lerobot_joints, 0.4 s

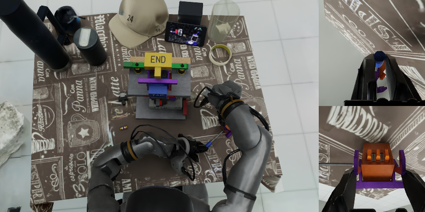R joints -102 -41 117 30 65 69 54, 287 -212 68, -23 -21 -95, 68 -73 0, 53. L joints -45 20 -55 -6 78 -44 -31, 195 -132 40, 7 -80 -59, 58 51 -63, 11. Camera 103 1 873, 27 2 -96, 1 -100 -2
{"right_j1.pos": -101.7, "right_j2.pos": -41.4, "right_j3.pos": 117.4, "right_j4.pos": 30.1, "right_j5.pos": 65.2, "right_j6.pos": 68.5, "right_j7.pos": 54.2, "right_grip.pos": 64, "left_j1.pos": -44.5, "left_j2.pos": 19.8, "left_j3.pos": -54.7, "left_j4.pos": -6.3, "left_j5.pos": 78.3, "left_j6.pos": -43.5, "left_j7.pos": -31.0, "left_grip.pos": 14}

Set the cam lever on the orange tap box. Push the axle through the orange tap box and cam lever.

{"right_j1.pos": -101.6, "right_j2.pos": -41.4, "right_j3.pos": 117.4, "right_j4.pos": 30.2, "right_j5.pos": 65.2, "right_j6.pos": 68.5, "right_j7.pos": 54.2, "right_grip.pos": 14, "left_j1.pos": -45.5, "left_j2.pos": 18.3, "left_j3.pos": -54.7, "left_j4.pos": -4.4, "left_j5.pos": 77.4, "left_j6.pos": -43.9, "left_j7.pos": -32.0, "left_grip.pos": 0}
